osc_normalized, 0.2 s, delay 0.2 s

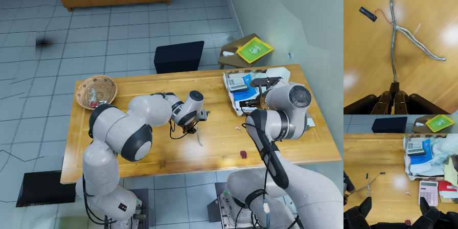R 351 -356 396, 48 1 -88, 1 -100 -1, 89. L 374 -56 86, -6 12 -99, -76 -65 -3, 5. Camera -130 39 1227, 48 -2 -88, -7 -100 -2

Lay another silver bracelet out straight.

[0.000, 0.000, 0.000, 0.000, 0.000, 0.000, -1.00, 0.068, -0.041, 0.278, 0.046, 0.027, -0.173, 1.00]
